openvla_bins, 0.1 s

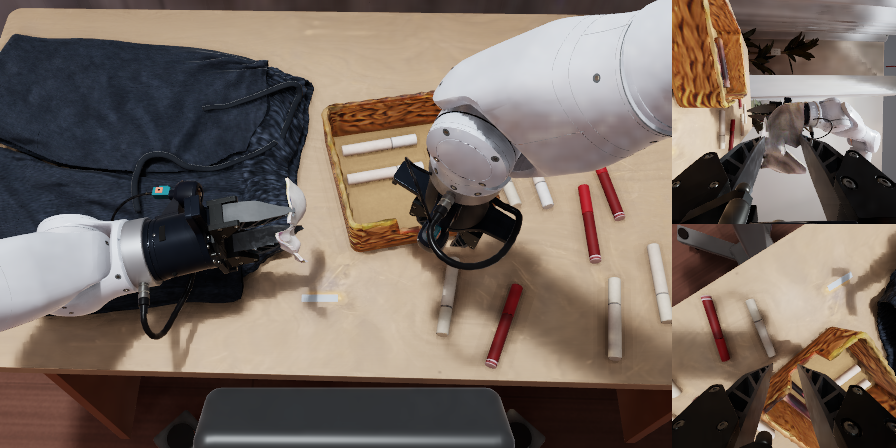R 124 12 857, -5 40 91, -85 -50 18, 27. L -50 2 795, 98 -19 -6, -14 -46 -88, 38. Camera 851, -1 -48 -88

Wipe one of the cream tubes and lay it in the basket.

129 132 127 126 126 124 86 128 128 128 128 128 128 0
